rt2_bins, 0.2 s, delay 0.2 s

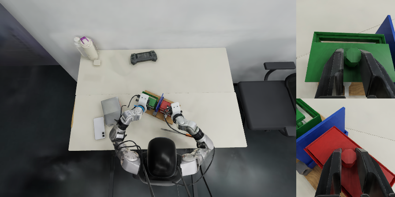R 345 -71 128, 78 30 -55, 36 -93 0, 16. L 383 71 142, 73 -32 -60, -38 -92 2, 16. Camera 36 51 1104, 34 2 -94, 3 -100 -1

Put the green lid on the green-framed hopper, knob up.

0 128 128 128 128 127 127 142 133 126 127 129 129 128 255
